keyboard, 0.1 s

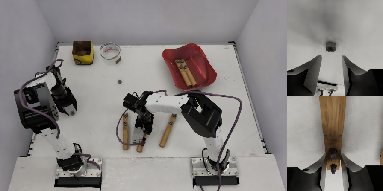R 12 956 380, -3 99 -13, -98 0 21, 26. L -371 939 439, 0 100 -1, 84 1 55, 42. Camera 978, 0 87 49, 100 0 0

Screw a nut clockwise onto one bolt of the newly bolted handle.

R> d2 f4 s3 k1 e1 z20
